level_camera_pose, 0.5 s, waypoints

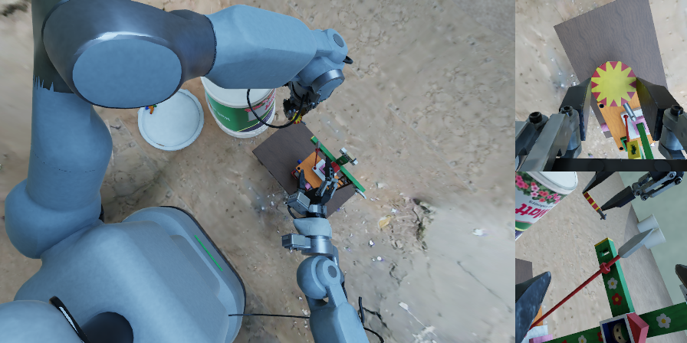R 157 727 126, 6 26 96, 52 -84 19, 100. L 112 748 271, 0 100 -2, 94 0 35, 36. Camera 1205, 0 99 14, 100 0 0
R539682282506526596552416519100 L528687318500600498594500535036

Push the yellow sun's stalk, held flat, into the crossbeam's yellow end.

R539682282506526596552417519101 L529688314498596527597496522000
